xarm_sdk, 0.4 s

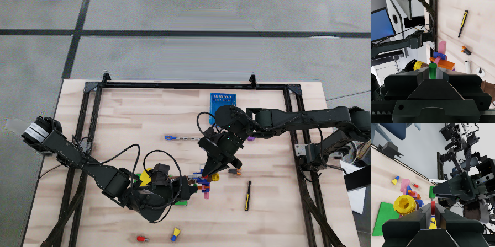R -107 -34 274, -68 60 -42, 0 57 82, 5. L -151 6 254, 22 -86 -45, 1 47 -88, 11. Camera -296 25 1045, 42 0 -91, 1 -100 0
right.set_servo_cartesian([-107.1, -33.9, 273.8, 117.1, -22.5, -142.9])
right.set_gripper_position(51)
left.set_servo_cartesian([-150.9, 5.6, 253.9, -117.1, 6.5, -168.9])
left.set_gripper_position(123)

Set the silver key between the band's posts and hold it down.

right.set_servo_cartesian([-107.3, -33.8, 273.8, 117.1, -22.5, -142.8])
right.set_gripper_position(0)
left.set_servo_cartesian([-149.0, 5.4, 253.8, -117.1, 6.7, -168.6])
left.set_gripper_position(0)
